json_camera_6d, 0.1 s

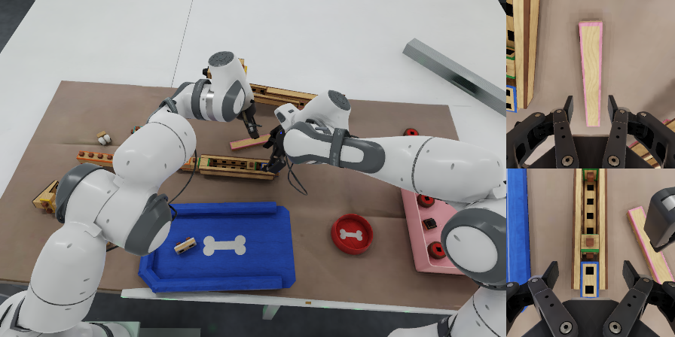R 37 -32 1046, -52 40 75, 7 -86 51, 87. L 4 -132 1122, 25 44 86, -25 -83 50, 50. Camera 975, 2 -51 -86
{"right": {"position": [0.037, -0.032, 1.046], "rotation": [-0.852, -0.315, -0.417, 0.070, -0.860, 0.506], "gripper": 0.087}, "left": {"position": [0.004, -0.132, 1.122], "rotation": [-0.935, 0.340, 0.098, -0.249, -0.829, 0.501], "gripper": 0.050}}

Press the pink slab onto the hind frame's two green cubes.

{"right": {"position": [0.037, -0.031, 1.046], "rotation": [-0.853, -0.314, -0.417, 0.069, -0.860, 0.506], "gripper": 0.087}, "left": {"position": [0.013, -0.127, 1.138], "rotation": [-0.933, 0.352, 0.072, -0.274, -0.826, 0.493], "gripper": 0.050}}
